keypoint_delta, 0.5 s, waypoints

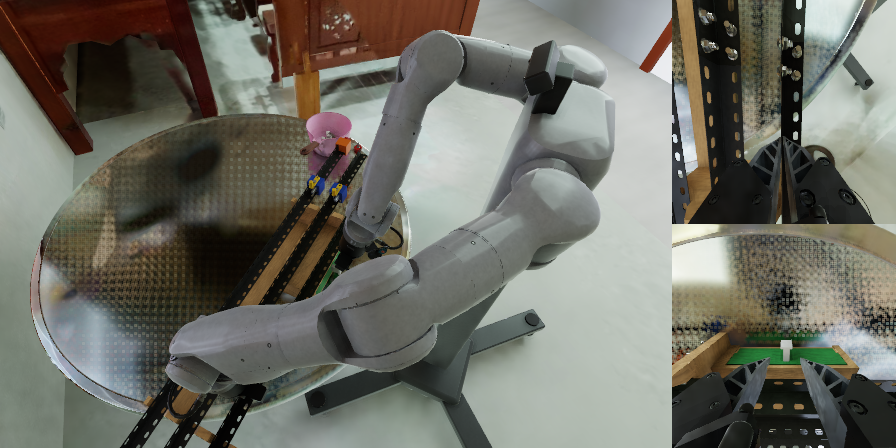R 17 853 551, -25 96 10, -44 -1 -90, 36. L -196 837 216, 3 100 5, 91 -1 -40, 2. Camera 940, 0 78 62, 100 0 0

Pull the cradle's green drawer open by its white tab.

R489551502504500504500500496 L500500500496500502504500499
